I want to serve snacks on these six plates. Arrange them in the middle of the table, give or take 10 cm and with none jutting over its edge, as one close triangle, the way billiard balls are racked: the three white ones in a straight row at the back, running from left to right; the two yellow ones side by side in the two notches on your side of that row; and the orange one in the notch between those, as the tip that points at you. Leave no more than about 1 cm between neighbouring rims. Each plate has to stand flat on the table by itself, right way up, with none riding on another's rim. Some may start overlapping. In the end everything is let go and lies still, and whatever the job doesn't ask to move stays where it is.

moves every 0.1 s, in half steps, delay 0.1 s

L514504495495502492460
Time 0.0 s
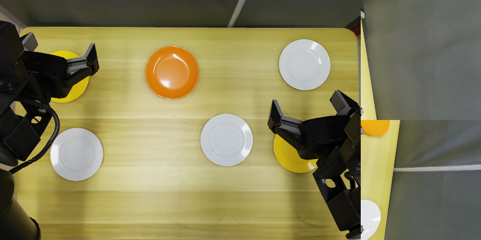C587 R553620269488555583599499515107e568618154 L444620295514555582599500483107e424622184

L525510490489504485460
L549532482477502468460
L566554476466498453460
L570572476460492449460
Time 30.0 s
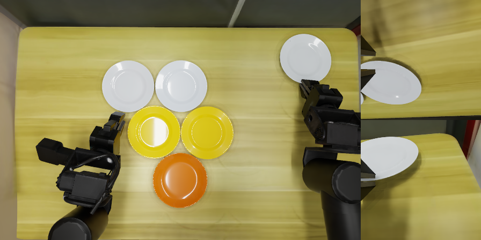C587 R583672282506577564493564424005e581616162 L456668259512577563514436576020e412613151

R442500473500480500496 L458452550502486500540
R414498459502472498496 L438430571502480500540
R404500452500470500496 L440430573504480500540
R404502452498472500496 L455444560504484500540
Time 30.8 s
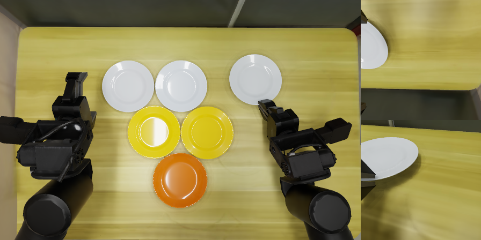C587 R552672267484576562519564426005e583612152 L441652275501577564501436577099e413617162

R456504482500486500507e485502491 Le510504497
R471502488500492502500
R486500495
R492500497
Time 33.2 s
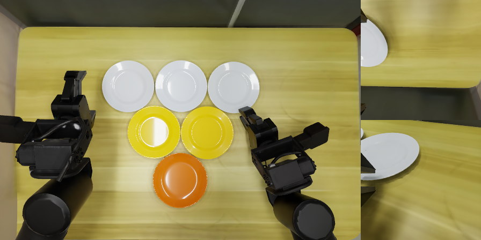C587 R542674262479577560526564428019e580612149 L441652275501576565501435576100e414617162

R518450474502500500507
R518454480500500500506
R521454484500502500540
R521450486502502500540
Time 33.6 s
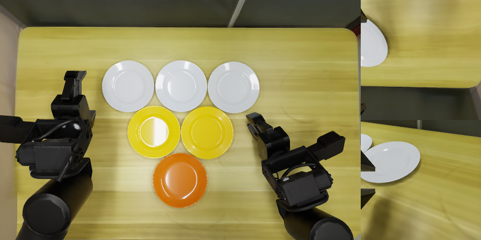C587 R544665257478577560526564428024e583608143 L441652275501576565501435576100e414617162

R517464489500500500540
R511476493500500500540
R506488496500500498533
R502496498500500500519
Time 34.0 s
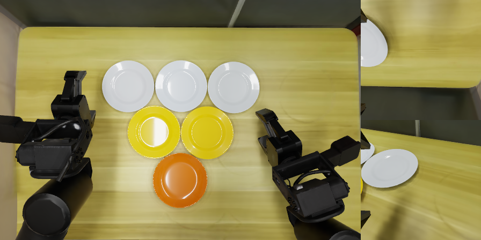C587 R547657255478577561526564428087e586605140 L441652275501576565501435576100e414617162

R502498500500500500506
hold
hold
hold
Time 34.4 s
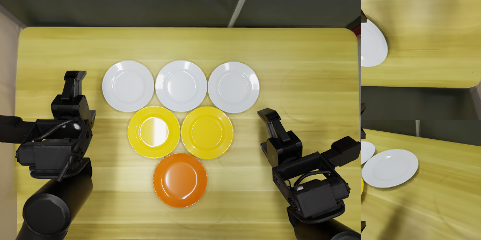C587 R547657255478577560526564428100e586605140 L441652275501576565501435576100e414617162

hold
hold
hold
hold
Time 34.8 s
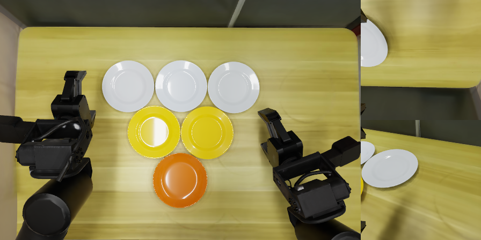C587 R547657255478577561526564428100e586604140 L441652275501576565501435576100e414617162

hold
hold
hold
hold
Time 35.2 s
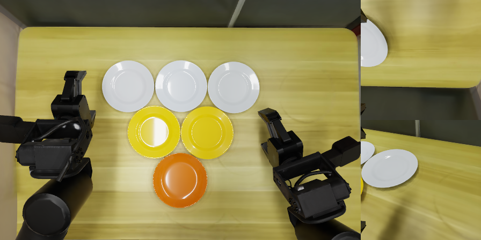C587 R547657255478577561526564428100e586604140 L441652275501576565501435576100e414617162

hold
hold
hold
hold
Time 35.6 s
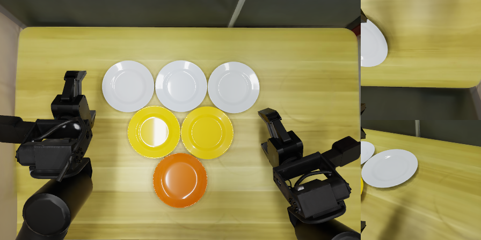C587 R547657255478577561526564428100e586604140 L441652275501576565501435576100e414617162

done
